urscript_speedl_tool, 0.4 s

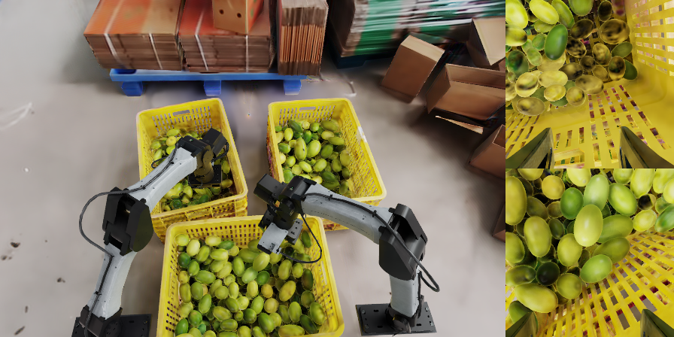R 83 873 327, -15 98 -10, -88 -9 47, 67. L -133 886 506, 3 99 13, 100 -4 3, 45. Camera 1163, 1 84 54, 100 -2 0

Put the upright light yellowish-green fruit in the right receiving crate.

speedl(in_tool([0.072, 0.008, 0.122, 0.07, -0.33, 0.14]), a=5) # right
rq_move(80) # right
speedl(in_tool([0.000, 0.000, 0.000, 0.00, 0.00, 0.00]), a=5) # left
rq_move(142) # left
